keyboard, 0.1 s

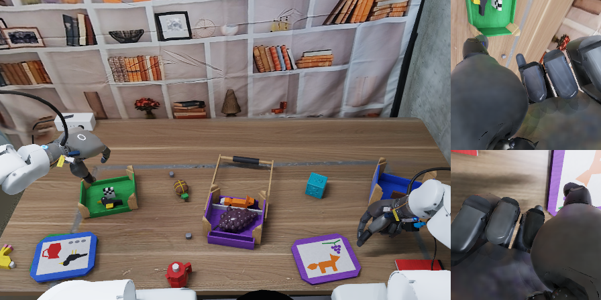R 370 910 599, -36 83 -43, -37 -55 -75, 42, tips -63 -138 232, -62 -192 232, -28 -136 138, -7 -141 132, 7 -152 120. L -361 736 716, -22 93 28, 25 -23 94, 50, tips -70 137 222, -70 198 222, -32 148 126, -15 158 120, 5 162 111. Camera 963, -1 68 73, 100 1 0

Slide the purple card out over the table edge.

R> a13 w5 k1 q1 j1 x1 L> z2
